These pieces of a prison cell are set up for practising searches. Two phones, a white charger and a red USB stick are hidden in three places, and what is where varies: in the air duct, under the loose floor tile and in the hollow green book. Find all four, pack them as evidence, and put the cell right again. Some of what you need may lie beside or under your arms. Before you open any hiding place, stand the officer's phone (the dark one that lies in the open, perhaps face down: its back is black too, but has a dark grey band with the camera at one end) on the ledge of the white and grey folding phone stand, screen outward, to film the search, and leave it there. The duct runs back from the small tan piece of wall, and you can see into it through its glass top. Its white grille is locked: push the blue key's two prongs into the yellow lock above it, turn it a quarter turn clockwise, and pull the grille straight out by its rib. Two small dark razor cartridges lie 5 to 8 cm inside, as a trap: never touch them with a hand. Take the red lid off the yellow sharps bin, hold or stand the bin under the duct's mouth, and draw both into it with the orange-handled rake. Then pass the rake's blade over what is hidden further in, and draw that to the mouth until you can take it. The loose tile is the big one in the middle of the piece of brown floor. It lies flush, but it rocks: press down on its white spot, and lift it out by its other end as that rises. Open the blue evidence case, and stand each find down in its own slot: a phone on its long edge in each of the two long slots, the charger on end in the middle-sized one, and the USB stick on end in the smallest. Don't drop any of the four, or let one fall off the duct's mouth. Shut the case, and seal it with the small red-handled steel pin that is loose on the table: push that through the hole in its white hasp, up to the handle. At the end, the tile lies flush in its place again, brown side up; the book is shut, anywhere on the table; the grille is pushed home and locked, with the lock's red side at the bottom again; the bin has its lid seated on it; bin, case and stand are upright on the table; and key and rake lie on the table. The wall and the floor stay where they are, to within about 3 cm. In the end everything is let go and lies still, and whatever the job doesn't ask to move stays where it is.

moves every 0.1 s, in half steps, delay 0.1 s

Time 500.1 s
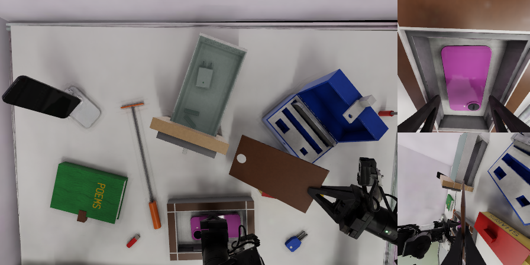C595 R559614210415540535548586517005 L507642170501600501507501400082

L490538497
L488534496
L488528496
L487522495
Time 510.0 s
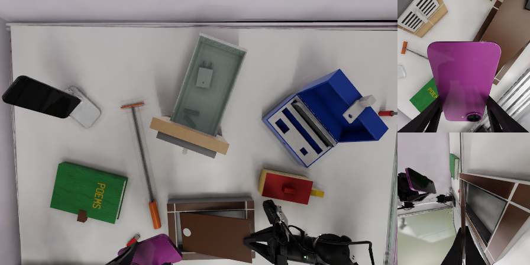C595 R527629171406535493534594504005 L468606175521594526554511417070

R492508494496504500496
R492508494
R488510494498506499496
R486512493500506500496
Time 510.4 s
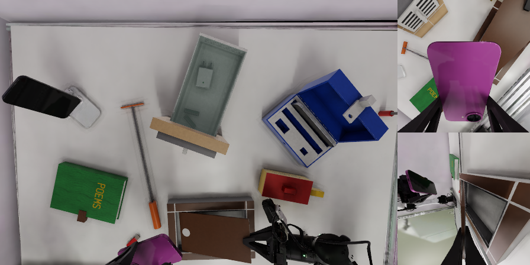C595 R526629171406533493533594501005 L468606175521594526554511417070

R488514494501506498496
R491514495499506497496
R496510495500506496496
R496510495500506496496
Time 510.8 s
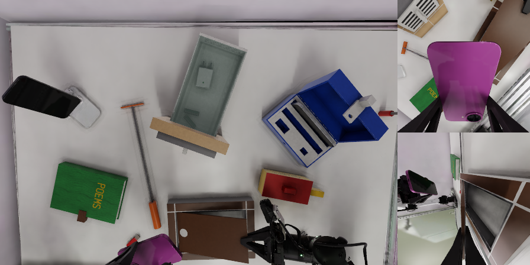C595 R525629171405532494532595501005 L468606175521594526554511417070

R497510496500506496496
R497510496501506494496
R499510497500504496496
R501508498
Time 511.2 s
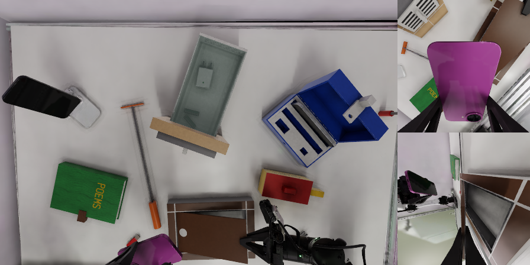C595 R524630170406533495533594500005 L468606175521594526554511417070

R503506499
R502504501
hold
hold
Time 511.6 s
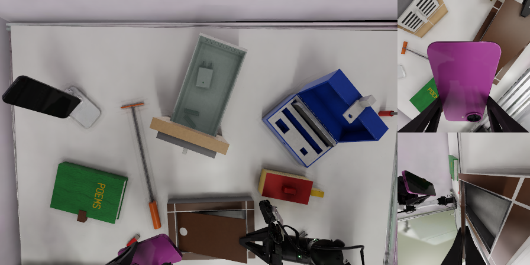C595 R524630170406534496534594500005 L468606175521594526554511417070

hold
R502500501501500498518
R502500501501500498518
R501500503501500498516
R503496508
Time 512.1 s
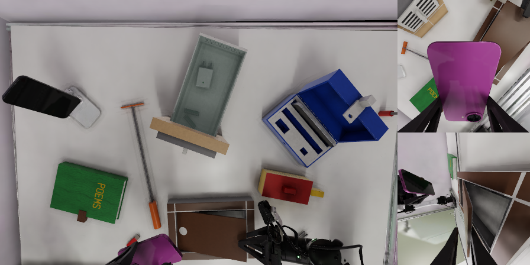C595 R524631169406534494535594498022 L468606175521594526554511417070

R502494510506504501500
R501494512505504503500
R508504511505504496500
R514516512506504489500
R520528510507504483500
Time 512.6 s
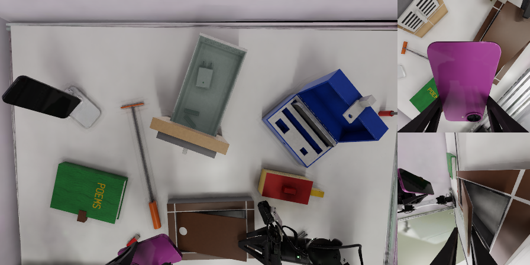C595 R525632168407535493535593499022 L468606175521594526554511417070

R524538510505504478500
R531528514504506479500
R535514518504506484500
R532500521506506489500
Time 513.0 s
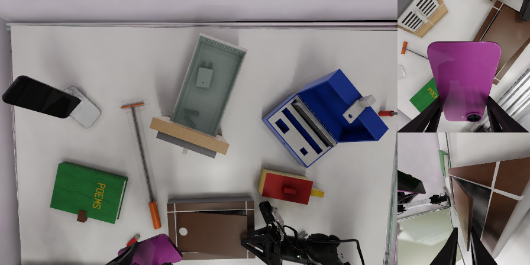C595 R528636167410543493543590499022 L468606175521594526554511417070

R526492520505504494500
R521492516503504495500
R519492515
R519492512
